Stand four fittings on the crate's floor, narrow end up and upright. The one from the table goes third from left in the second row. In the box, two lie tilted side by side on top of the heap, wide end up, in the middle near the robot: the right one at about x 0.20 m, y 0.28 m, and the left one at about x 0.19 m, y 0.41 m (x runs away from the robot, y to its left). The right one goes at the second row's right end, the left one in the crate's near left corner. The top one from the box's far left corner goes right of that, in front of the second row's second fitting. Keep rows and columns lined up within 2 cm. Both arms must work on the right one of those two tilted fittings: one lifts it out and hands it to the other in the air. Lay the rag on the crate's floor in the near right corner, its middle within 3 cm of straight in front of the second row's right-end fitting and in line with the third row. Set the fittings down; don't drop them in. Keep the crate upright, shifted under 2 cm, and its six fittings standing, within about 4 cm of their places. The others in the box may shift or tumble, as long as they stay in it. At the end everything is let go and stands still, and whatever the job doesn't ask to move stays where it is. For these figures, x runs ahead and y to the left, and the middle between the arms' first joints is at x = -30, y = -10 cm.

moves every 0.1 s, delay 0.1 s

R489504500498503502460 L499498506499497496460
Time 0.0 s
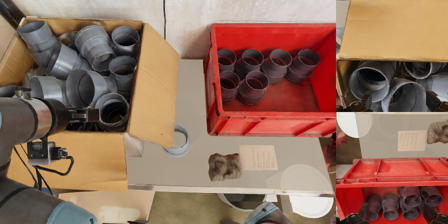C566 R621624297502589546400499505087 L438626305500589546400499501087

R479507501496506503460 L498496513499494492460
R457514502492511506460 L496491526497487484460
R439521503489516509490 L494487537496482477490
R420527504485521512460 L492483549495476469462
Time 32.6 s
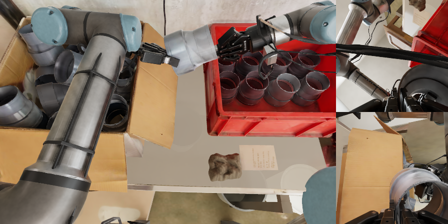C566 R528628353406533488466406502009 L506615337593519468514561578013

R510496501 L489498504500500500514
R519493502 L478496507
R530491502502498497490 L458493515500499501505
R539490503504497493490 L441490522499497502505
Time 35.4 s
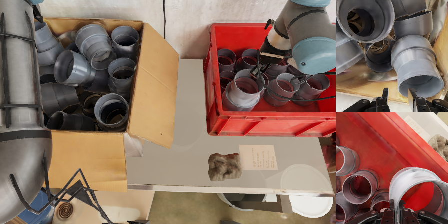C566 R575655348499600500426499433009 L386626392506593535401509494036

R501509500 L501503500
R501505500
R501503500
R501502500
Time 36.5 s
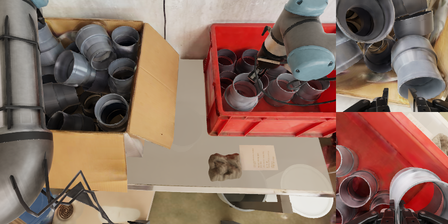C566 R575660348500600500426500433009 L387628392505593536401508493036

R490551495 L500530513
R491554495 L500532514
R494556497 L499530513
R496557498 L499529513
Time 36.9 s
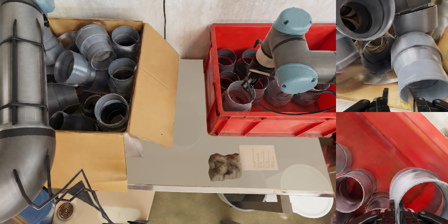C566 R573671346500600502426501433009 L387634395505593536401508493036

R498557499 L499523510499499499464
R499556499 L500518507499499499464
R499550499 L500513505499499499464
R499544499 L500509503
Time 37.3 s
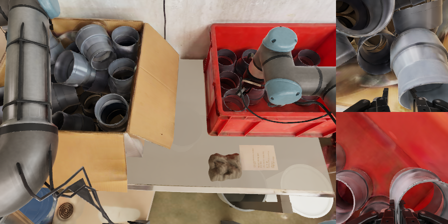C566 R572685346500600502426501433009 L387639397505593536401508492029

R499536499 L500506502500500500477
R499529499 L500504501500500500491
R499521500500500500514 L500504501500500500491
R499515500500500500513 L500504500499500500491
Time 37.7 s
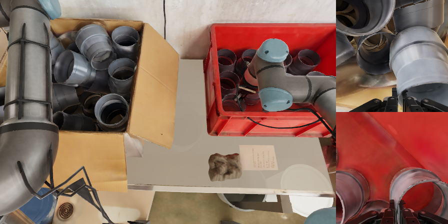C566 R572694346500600502426501433009 L387640398505593536401508492009

R499509500500500500513 L500503500
R499505500500500500513 L500503500
R499503500500500500510 L500502500
hold
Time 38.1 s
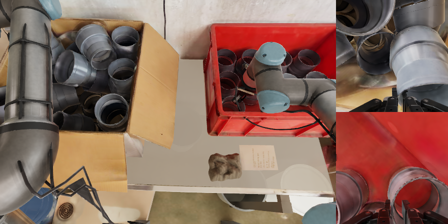C566 R572697346500600502426501432022 L387641398505593536401508492009

hold
hold
hold
hold
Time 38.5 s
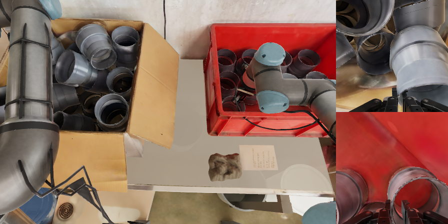C566 R572697346500600502426501432022 L387641398505593535401508492009

hold
hold
R500489500 L501489499
R500479500 L502479498
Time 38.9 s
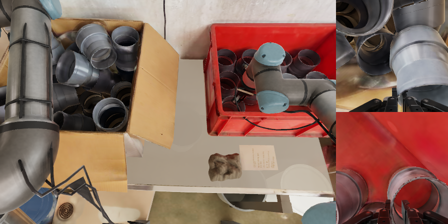C566 R572697346500600502426501433022 L387641398505594535401508492009

R500459500 L505461497
R500440501502499501500 L508445495
R500421501503498503500 L514434489502504500491
R500407501504498504500 L519427483502507499491
